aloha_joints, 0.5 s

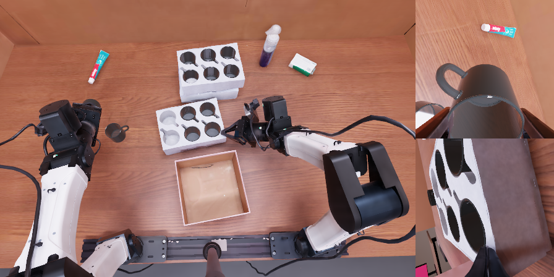R joints 15 105 47 5 -49 44, 340 -34 66, 20 83 -52, -11 -51 -85, 0. L joints 16 74 46 -10 0 -59, 365 357 174, 75 22 -62, 66 -34 67, 51. Camera 64 30 795, 33 -1 -94, -2 -100 0
[0.287, 1.299, 0.794, -0.175, -0.001, -1.034, 0.56, 0.253, 1.837, 0.828, 0.088, -0.860, 0.769, 0.00]

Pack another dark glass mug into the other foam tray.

[0.120, 1.494, 0.537, 0.869, -0.005, -0.802, 0.41, 0.258, 1.847, 0.821, 0.074, -0.838, 0.769, 0.00]
